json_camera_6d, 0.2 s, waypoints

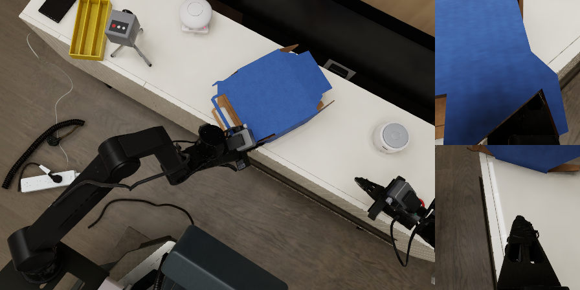R 332 82 751, -67 -54 51, 67 -73 12, 0. L 118 -6 840, 89 -22 39, 31 93 -18, 2. Camera 869, 0 -18 -98
{"right": {"position": [0.332, 0.082, 0.751], "rotation": [-0.306, -0.425, -0.852, 0.673, -0.729, 0.122], "gripper": 0.000}, "left": {"position": [0.118, -0.006, 0.840], "rotation": [0.325, -0.280, -0.903, 0.308, 0.935, -0.178], "gripper": 0.002}}

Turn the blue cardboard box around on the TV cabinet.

{"right": {"position": [0.332, 0.082, 0.751], "rotation": [-0.306, -0.424, -0.852, 0.673, -0.730, 0.121], "gripper": 0.000}, "left": {"position": [0.102, -0.008, 0.834], "rotation": [0.335, -0.222, -0.916, 0.155, 0.972, -0.179], "gripper": 0.000}}
